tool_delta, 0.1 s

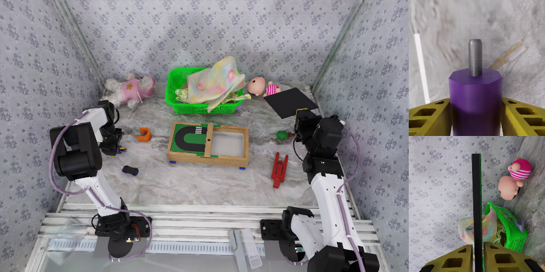R 326 592 496, 0 20 98, 14 97 -20, 6. L -402 829 493, -16 99 -1, 4 1 100, 38. Camera 869, -1 83 56, 100 1 0

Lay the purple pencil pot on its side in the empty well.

R500500500500500500494 L487525441495502510462
